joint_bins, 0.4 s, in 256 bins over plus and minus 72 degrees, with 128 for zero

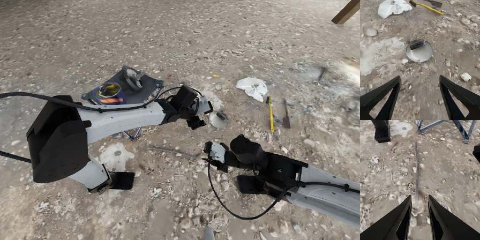R joints 57 55 18 -7 -14 -13, 112 -89 82, 17 72 -67, 97 -24 -1, 34. L joints -49 113 74 -8 18 17, 295 -81 97, 19 -70 -69, -96 -28 1, 78. Camera 51 13 568, 43 3 -90, 2 -100 -2

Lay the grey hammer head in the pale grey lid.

128 128 128 128 128 128 87 147 91 108 100 142 150 170
